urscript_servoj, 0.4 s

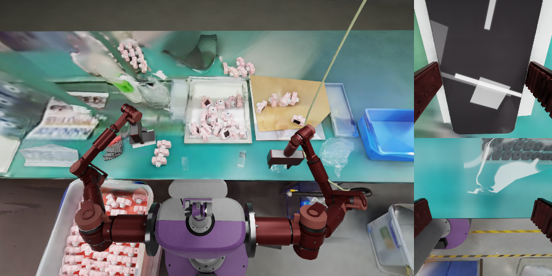R joints 147 -43 -115 -106 71 128 39, 375 -401 79, -1 1 -100, -2 -100 -1, 92. L joints 19 60 -27 -72 -66 96 43, 587 405 19, -1 -1 -100, -98 -21 1, 75. Camera -113 -39 1284, 48 3 -88, 2 -100 -2
servoj([2.5673, -0.7580, -2.0149, -1.8482, 1.2457, 2.2288, 0.6845]) # right
rq_move(0) # right
servoj([0.3284, 1.0519, -0.4776, -1.2517, -1.1486, 1.6788, 0.7461]) # left
rq_move(48) # left

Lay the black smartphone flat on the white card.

servoj([2.5724, -0.7571, -2.0142, -1.8444, 1.2461, 2.2319, 0.6817]) # right
servoj([0.3288, 1.0532, -0.4805, -1.2473, -1.1481, 1.6771, 0.7490]) # left
rq_move(57) # left
